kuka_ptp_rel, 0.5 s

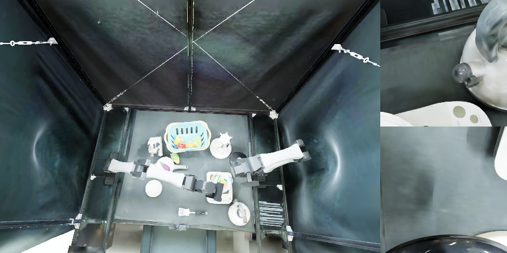R joints 13 59 51 -83 12 -82, 39 -320 132, 20 3 -98, -15 99 0, 23. L joints -11 147 130 -18 -3 5, -140 -195 73, -13 -82 -56, -97 23 -11, 32. Camera -268 -30 1331, 39 1 -92, 2 -100 0

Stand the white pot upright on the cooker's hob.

R: GRIP(0.0)
L: PTP_REL {A1 -0.06, A2 -1.92, A3 7.49, A4 -9.59, A5 -0.35, A6 -0.25}
L: GRIP(31.2)
